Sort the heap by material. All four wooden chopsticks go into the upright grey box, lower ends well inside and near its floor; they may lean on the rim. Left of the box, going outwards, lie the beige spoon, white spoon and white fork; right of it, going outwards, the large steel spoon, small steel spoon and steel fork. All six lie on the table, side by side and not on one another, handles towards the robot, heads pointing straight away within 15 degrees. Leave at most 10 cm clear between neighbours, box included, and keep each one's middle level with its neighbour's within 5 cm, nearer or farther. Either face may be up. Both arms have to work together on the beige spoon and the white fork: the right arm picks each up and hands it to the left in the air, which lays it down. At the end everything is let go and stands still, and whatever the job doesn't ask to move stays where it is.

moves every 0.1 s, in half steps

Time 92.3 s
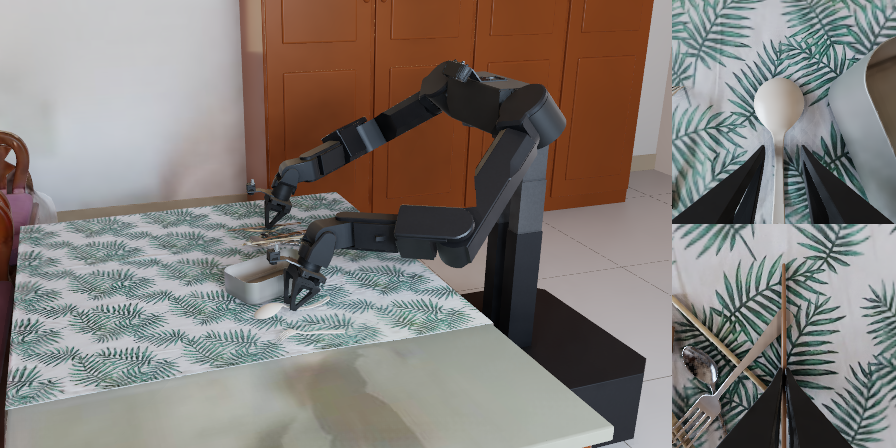C520 R451692779463593494481499598004e518630837 L472689644458589480463504593040e562636629

R501418496 L508370490497500508500
R497396490497496508497 L511354498496502511500
R498390489497496509497 L521356508497504509500e508444460
R496422488497496509497 L511406510497506508500
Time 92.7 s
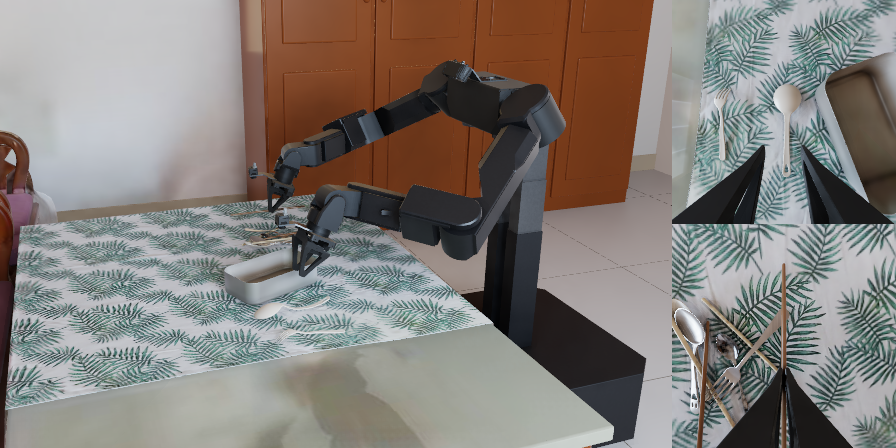C520 R452679779463593494481499598004e517625840 L477668645458588479463504593040e563629623

R491454490497496508497 L496450500498504510500
R491476495 L494478493
R489476494498500506497 L495484490
R489476496498500506497 L496486488
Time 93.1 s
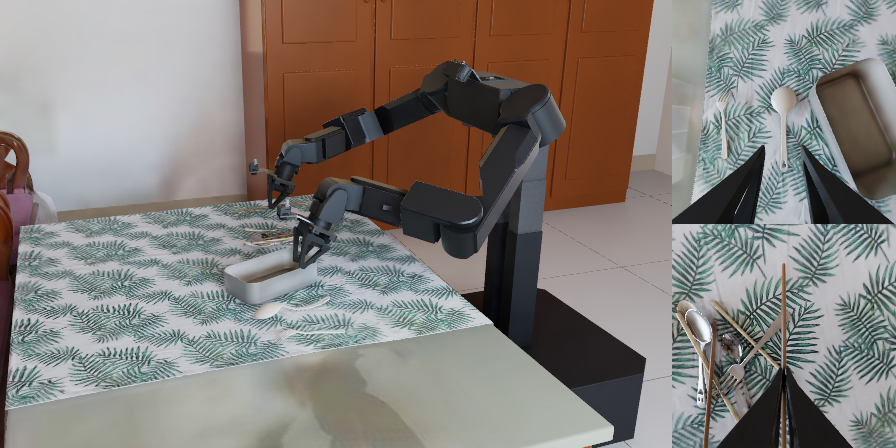C520 R452677779463593493481499598004e517624840 L477666646456587480465504593040e564627622

R489476494498498506497 L496486488
R491480495 L498486489
R494486498 L496486492
R498492499 L494486498
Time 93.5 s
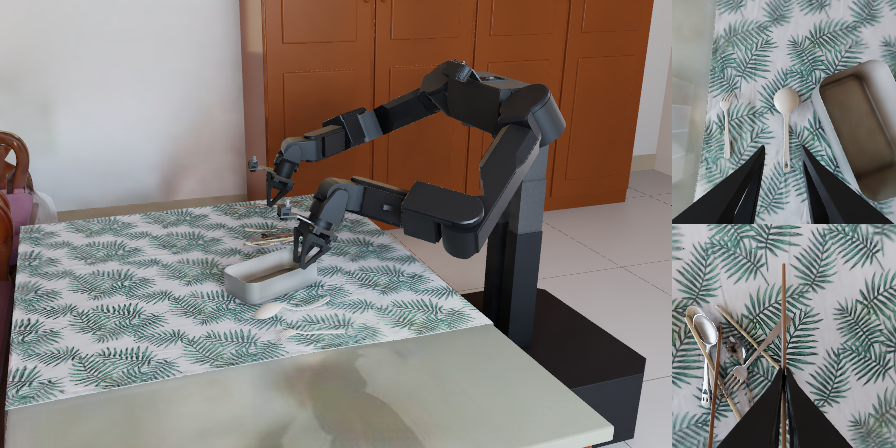C520 R452675778461592493480500598004e517623840 L477665645456587479464504593040e564627621

R497494501 L496488500
R497496501 L497494501
hold
hold
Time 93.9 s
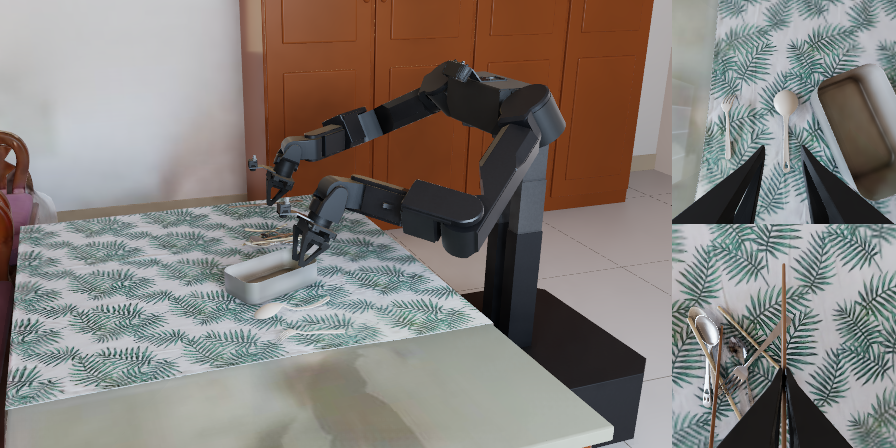C520 R451675778461592492480500598004e517623840 L476664645455587479464504593040e564627621

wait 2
R506498472501496498497
R511496442501492496497
R517496414501486496497
R519506424500486496497
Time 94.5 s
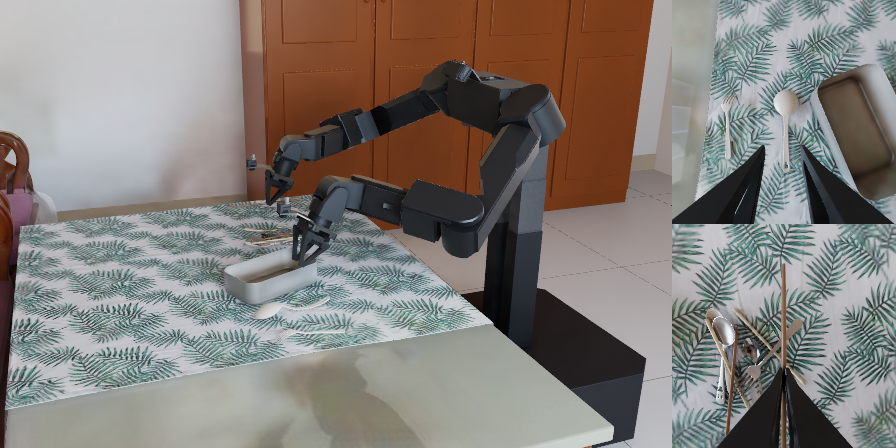C520 R452672770462592492476499597004e513623835 L476664645455587479464504593040e564627621

R521506431500488494497
R520504435503490492497
R518498417502488494497e461488445
R517506432500490496497e467486456
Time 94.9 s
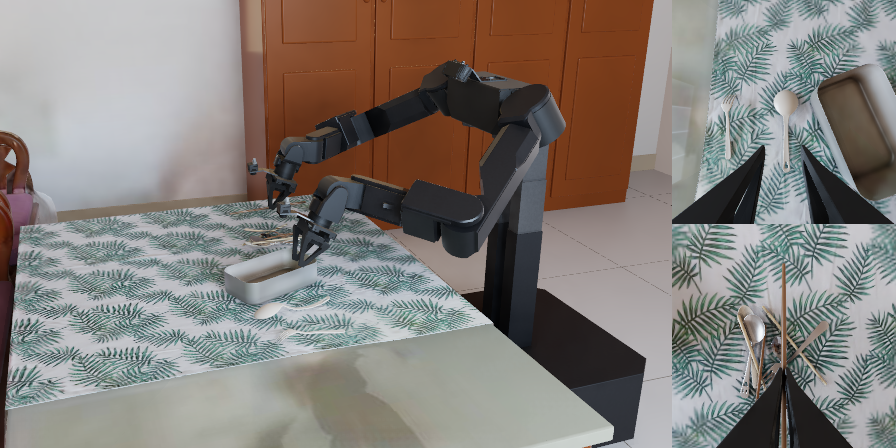C520 R454671758465593491470498595004e508623828 L476664645455587479464504593040e564627621

R518506440502490494497
R520508441505490493497
R521504418503486492497
R516506433502490494497
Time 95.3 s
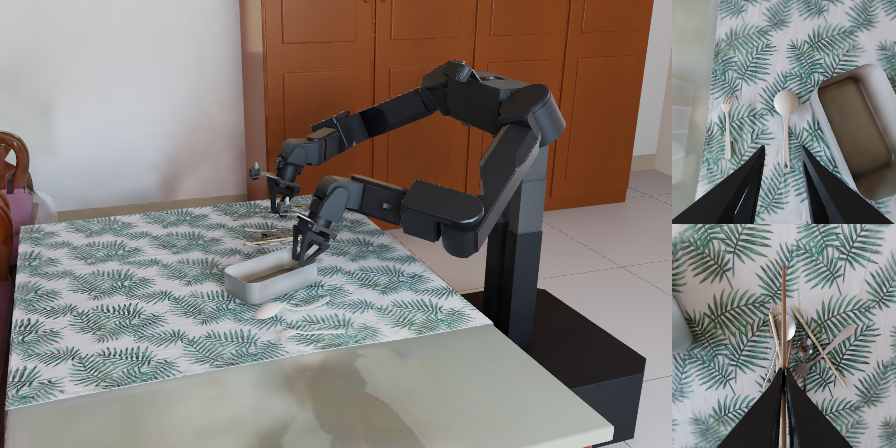C520 R457670748468594489464499593004e504621821 L476664645455587479464504593040e564627621

R512508445504494495497e471480451
R512508445505492493497e471472447
R514502428505488493497
R516506440502492494497
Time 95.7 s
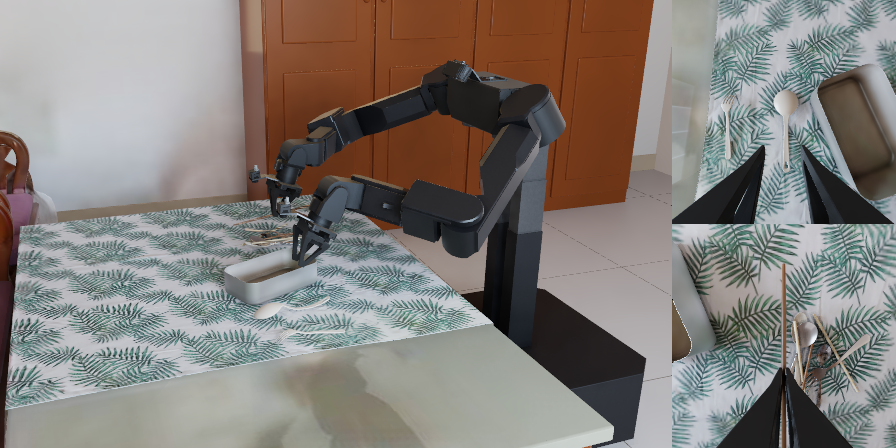C520 R458669737470595489460498592004e499617812 L476664645455587479464504593040e564627621

R519512443505492493497
R515510442505492491497e477474440
R512504428505492493497e474466426
R509500441504492500497
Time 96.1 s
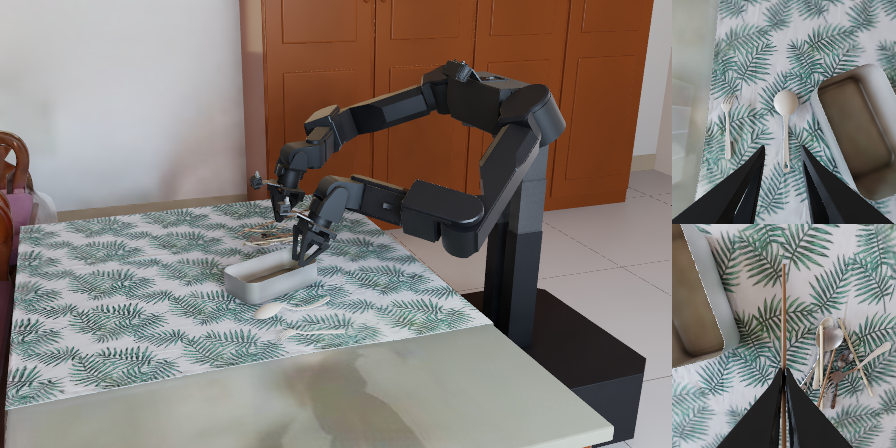C520 R462668724475596489453498588004e494614800 L476664645455587479464504593040e564627621

R514506443504492495497
R516512444505492491497
R515508429505492491497
R516504440502492494497e490472441
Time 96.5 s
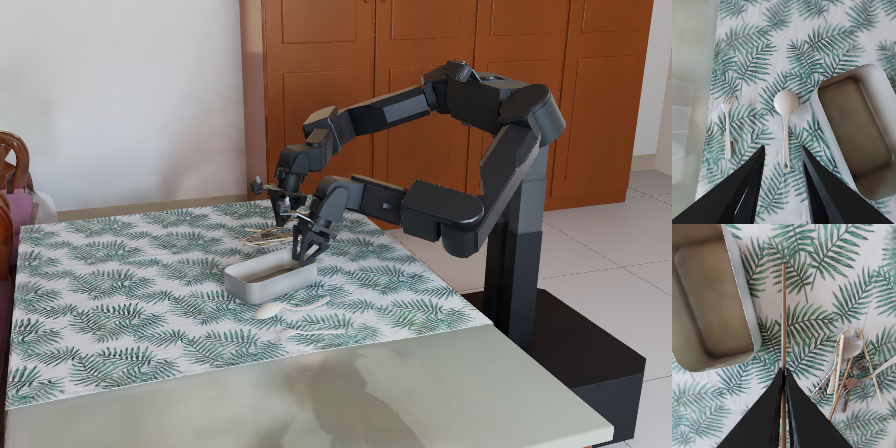C520 R463668715477597489450498586004e493613791 L476664645455587479464504593040e564627621

R514506443502492494497e492466442
R506502449508492496497
R510502431507492494497
R520506439504492495497
